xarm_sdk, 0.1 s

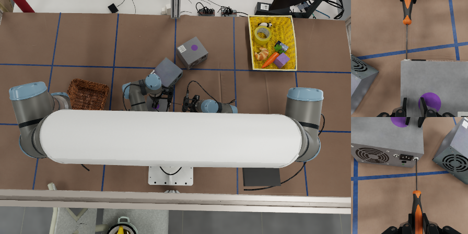R 323 -114 72, 30 24 -93, 95 -15 27, 23. L 345 93 99, 0 0 -100, -99 16 0, 27. Camera -147 -9 1627, 25 -1 -97, 1 -100 1
right.set_servo_cartesian([322.7, -113.8, 71.9, 163.9, -15.6, 85.4])
right.set_gripper_position(225)
left.set_servo_cartesian([345.2, 93.0, 98.6, -179.9, 0.0, -99.3])
left.set_gripper_position(258)

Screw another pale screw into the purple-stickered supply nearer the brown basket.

right.set_servo_cartesian([315.5, -112.8, 73.9, 140.4, -12.7, 91.2])
right.set_gripper_position(3)
left.set_servo_cartesian([344.4, 95.7, 96.6, -180.1, 0.3, -99.2])
left.set_gripper_position(260)
